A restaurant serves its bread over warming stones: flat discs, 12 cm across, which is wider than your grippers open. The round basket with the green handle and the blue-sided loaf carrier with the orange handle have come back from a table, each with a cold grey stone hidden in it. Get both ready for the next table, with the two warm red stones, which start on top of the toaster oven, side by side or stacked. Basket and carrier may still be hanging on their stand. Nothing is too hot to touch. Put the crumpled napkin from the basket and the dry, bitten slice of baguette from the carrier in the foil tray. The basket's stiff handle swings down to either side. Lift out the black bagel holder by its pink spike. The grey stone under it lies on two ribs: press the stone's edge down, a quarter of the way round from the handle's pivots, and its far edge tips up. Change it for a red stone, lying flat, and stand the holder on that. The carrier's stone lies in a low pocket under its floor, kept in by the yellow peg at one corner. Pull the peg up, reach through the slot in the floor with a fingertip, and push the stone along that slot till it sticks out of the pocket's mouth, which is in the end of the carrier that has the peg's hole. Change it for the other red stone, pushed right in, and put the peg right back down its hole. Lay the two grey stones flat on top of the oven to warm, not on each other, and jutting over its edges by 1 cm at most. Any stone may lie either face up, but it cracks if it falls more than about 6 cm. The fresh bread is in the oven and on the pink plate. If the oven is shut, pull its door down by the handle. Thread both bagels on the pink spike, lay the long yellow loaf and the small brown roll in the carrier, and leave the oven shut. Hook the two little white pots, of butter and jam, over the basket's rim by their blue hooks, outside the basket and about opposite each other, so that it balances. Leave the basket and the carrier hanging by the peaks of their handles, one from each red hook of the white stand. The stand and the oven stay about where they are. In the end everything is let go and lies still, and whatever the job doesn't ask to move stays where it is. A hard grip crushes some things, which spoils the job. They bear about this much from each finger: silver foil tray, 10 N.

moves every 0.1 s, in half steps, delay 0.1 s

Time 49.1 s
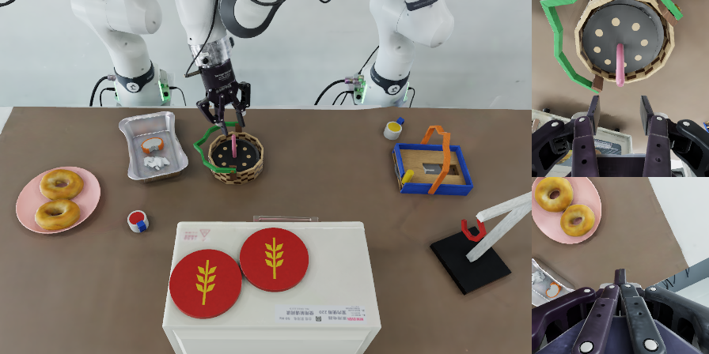C554 R353646425500600500412500548000e403587533 L485691423524591465581500558045e573595493

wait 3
L498518500
L498534500
L498552500
L498568500
L498570500
L500564502
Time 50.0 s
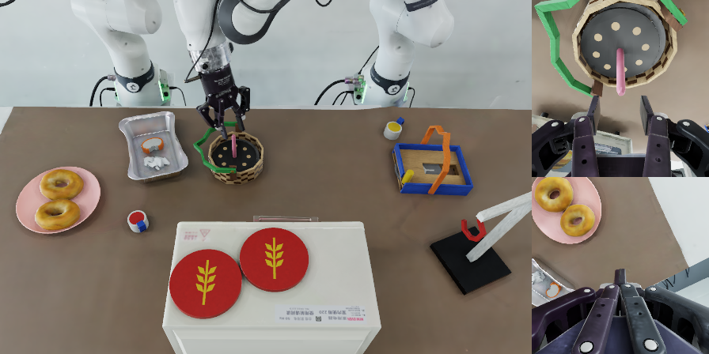C554 R353646425500600500412500548000e403587533 L485696423525591466581499558045e572596492

L500544502
L500526502
L500514500
L500510500
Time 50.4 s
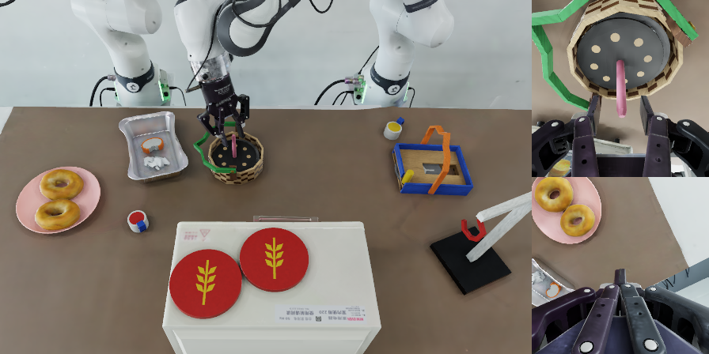C554 R353646425500600500412500548000e403587533 L484701423526591466581499558045e570597490

L502510500498500502460
L502512502500500502460
L504508502500500502460
L502502502500500500471
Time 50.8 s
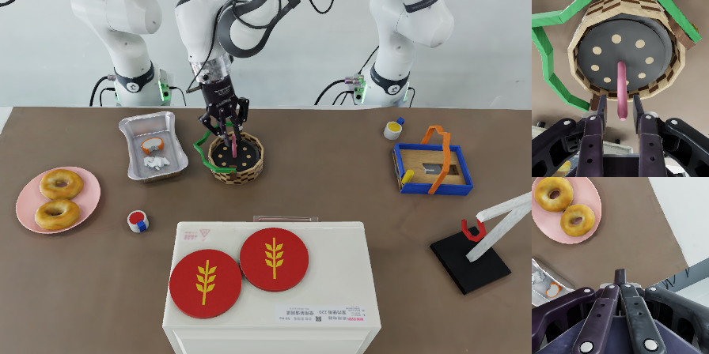C554 R353646425500600500412500548000e403587533 L484703423525591466581500558014e570597490

L502498500500500500486
L502498500500500500490
L502472500500500500490
L502444500500500500490
L502408500
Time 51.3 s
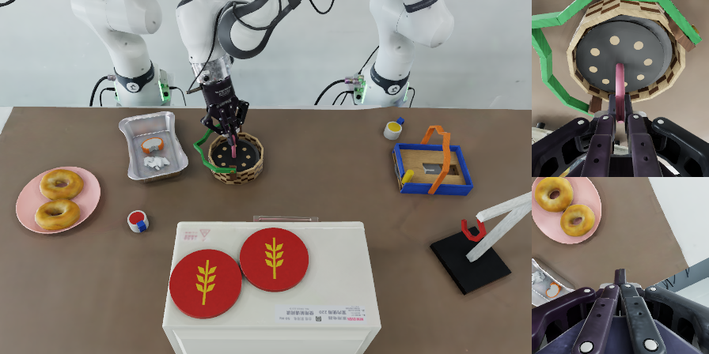C554 R353646425500600500412500548000e403587533 L484702423525591466581500558011e571596491

L502376502
L506360496
L510360494
L529402462508498498490
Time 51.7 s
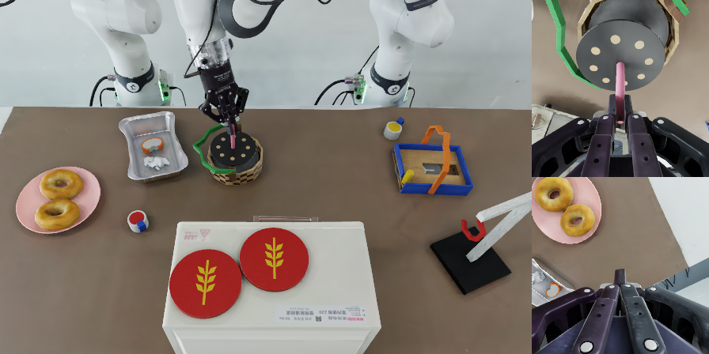C554 R353646425500600500412500548000e403587533 L485685420525589462581503559011e574594493

L545446433510494498490
L566482389510492500490
L580502359512490500490
L576534355512488502490
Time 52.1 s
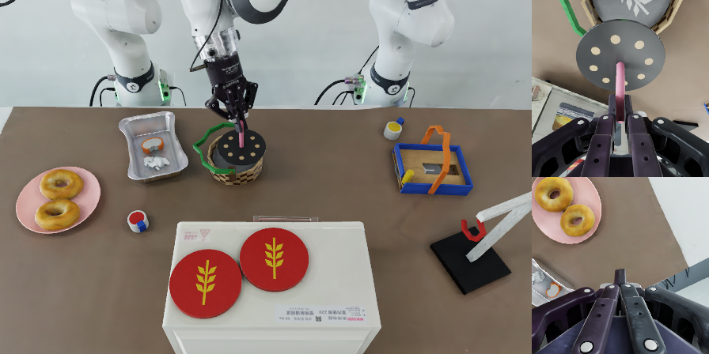C554 R353646425500600500412500548000e403587533 L495678406527589463578502562011e576594492

L564562359510488502490
L542602385510490502490
L528628402510492502490
L511624430508494500490
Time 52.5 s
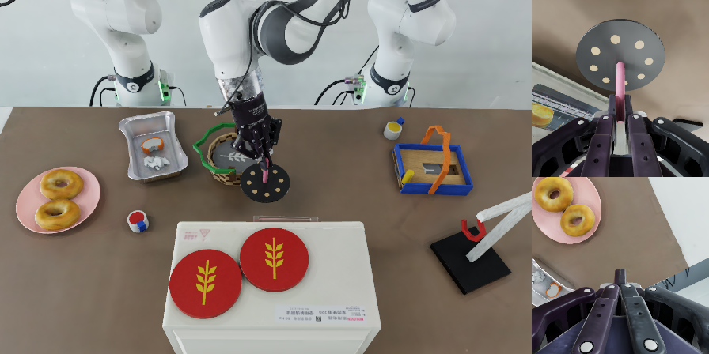C554 R353646425500600500412500548000e403587533 L506690387529590467573501568011e576597484

L503608448506496500490
L493574466
L488548478
L488526484
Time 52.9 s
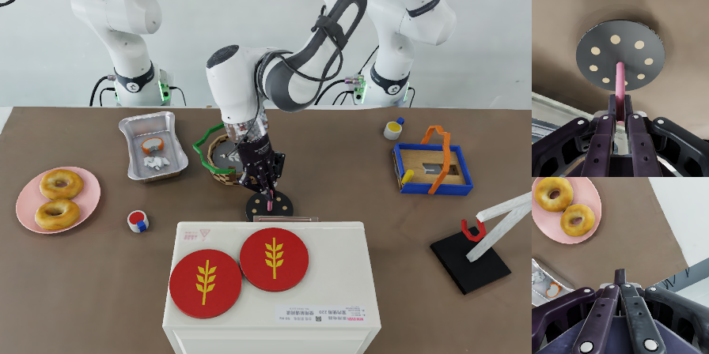C554 R353646425500600500412500548000e403587533 L508706383530591470572499569011e572602477

L490514486
L492506486
L494502486
L494500488
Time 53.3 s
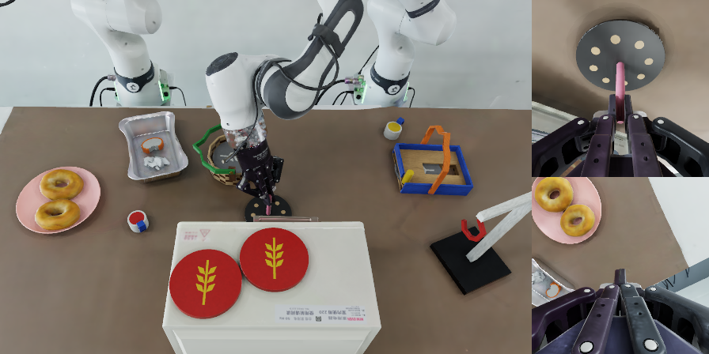C554 R353646425500600500412500548000e403587533 L508709382530590470572499569011e571603476

L494498488
L494498488
L494498488
L494500490
L496502494
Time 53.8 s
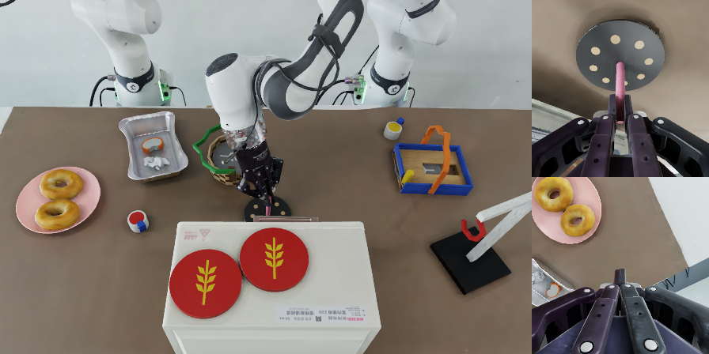C554 R353646425500600500412500548000e403587533 L507709381530591469572500569011e571604475

hold
hold
L500498504
L502496504
